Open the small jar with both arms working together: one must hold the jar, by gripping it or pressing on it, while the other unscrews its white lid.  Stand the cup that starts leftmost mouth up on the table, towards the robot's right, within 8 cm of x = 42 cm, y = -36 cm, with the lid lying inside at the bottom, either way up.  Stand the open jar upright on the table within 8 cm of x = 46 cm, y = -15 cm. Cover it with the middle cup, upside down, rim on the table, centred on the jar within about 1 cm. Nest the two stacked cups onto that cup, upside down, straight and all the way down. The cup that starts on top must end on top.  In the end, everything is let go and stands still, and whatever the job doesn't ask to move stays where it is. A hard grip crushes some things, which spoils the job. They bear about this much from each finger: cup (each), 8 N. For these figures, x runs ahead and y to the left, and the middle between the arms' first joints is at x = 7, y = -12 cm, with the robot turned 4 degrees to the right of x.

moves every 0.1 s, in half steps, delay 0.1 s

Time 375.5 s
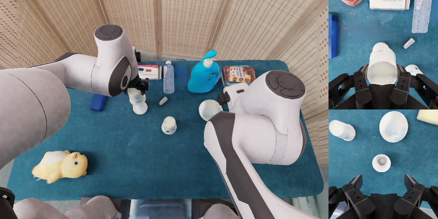C568 R555653294501600500596499528085e550548182 L469666338504600500600496501056e439545239

L490504506498498508500
L492504506498498506500
L498502508
L500502508
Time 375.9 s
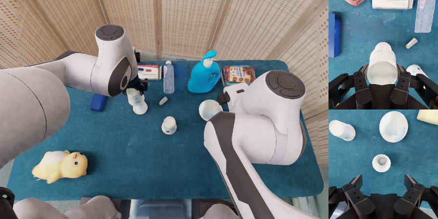C568 R555653294501600500596499528085e550548182 L468667338502600500600498502056e439545239

L502502508
L502502506
hold
hold
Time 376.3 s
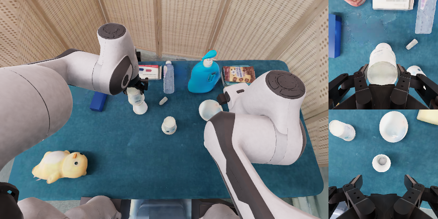C568 R555653294501600500596499528085e550548182 L468667339501600499600499502056e440545240

hold
hold
hold
R475506513500502502487 L475492487500498500500
R449512527500502502487 L453486476
